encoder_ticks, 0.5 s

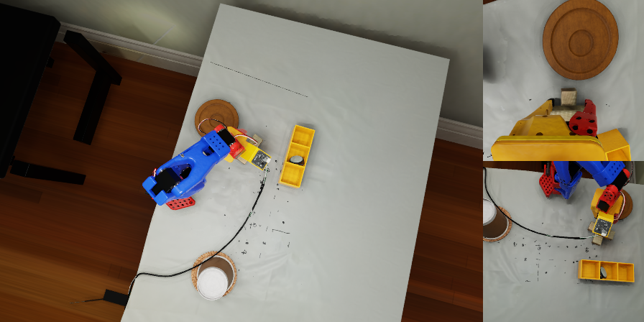R joints -56 -24 52 56 18, 85 130 40, 7 10 -99, 31 94 12, 43. Camera 136 -7 800, -4 13 -99, 97 26 0
1408,1771,2640,2680,2256,43

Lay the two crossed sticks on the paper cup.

1403,1917,2625,2552,2260,27
